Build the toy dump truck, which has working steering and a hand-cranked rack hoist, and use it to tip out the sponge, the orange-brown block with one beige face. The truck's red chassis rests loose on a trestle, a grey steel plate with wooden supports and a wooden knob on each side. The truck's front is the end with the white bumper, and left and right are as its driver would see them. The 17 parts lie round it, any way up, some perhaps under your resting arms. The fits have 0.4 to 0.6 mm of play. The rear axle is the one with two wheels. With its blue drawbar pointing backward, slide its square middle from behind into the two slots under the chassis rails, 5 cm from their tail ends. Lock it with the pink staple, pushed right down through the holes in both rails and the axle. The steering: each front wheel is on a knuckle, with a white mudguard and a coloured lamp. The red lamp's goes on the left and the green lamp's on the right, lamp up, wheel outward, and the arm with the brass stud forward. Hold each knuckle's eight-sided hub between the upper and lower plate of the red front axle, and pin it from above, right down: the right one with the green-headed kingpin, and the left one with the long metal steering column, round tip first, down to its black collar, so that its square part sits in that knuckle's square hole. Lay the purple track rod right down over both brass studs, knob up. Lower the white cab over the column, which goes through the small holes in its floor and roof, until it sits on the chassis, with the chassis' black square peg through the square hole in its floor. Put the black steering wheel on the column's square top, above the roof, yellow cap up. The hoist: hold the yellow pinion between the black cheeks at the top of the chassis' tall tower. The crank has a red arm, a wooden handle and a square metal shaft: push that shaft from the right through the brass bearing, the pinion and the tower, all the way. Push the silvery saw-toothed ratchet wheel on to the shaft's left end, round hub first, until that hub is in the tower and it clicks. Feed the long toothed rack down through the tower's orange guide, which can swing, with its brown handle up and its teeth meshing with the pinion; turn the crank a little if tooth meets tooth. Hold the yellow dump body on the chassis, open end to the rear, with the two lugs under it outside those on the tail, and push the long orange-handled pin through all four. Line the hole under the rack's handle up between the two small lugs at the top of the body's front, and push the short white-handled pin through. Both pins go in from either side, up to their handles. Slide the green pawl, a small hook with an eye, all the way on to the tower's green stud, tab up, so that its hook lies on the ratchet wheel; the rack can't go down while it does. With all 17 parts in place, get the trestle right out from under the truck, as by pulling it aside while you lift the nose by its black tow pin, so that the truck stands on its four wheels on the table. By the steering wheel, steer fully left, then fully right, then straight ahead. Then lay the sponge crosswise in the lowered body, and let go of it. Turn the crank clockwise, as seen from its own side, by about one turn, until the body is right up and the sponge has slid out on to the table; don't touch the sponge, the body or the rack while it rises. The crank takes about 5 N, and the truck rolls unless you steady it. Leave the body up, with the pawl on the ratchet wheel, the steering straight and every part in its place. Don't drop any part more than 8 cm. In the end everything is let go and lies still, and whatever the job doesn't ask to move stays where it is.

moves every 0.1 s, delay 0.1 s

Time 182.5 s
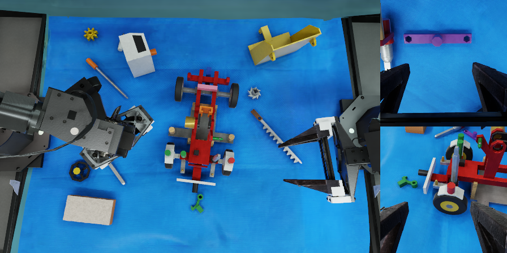C576 R547624261406534492491500600061 L463649280483596522576499565062

L495502499
L495502498
L495502499
L494501499
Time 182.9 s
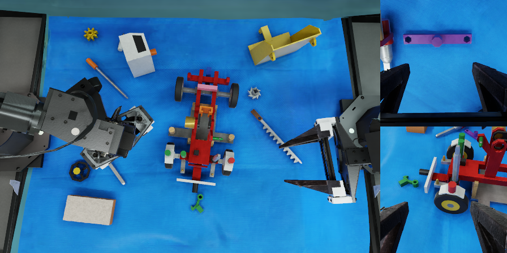C576 R547624261407534492491500600061 L463649280483596522576499565062

L495501499
L497500499
hold
hold
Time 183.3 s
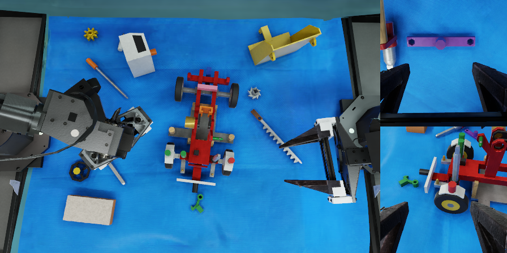C576 R547624261407535492491500600061 L462649279481596522576500565062

hold
hold
L498509502500500500461
L496515503501501500461
L497518504501501500474
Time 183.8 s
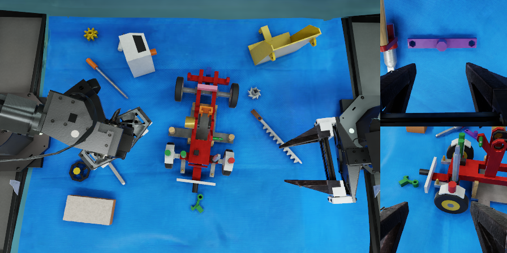C576 R547624261407534492491500600061 L462651280481596523576500565039

L498513504500500500493
L499511503
L499510503
L499510504
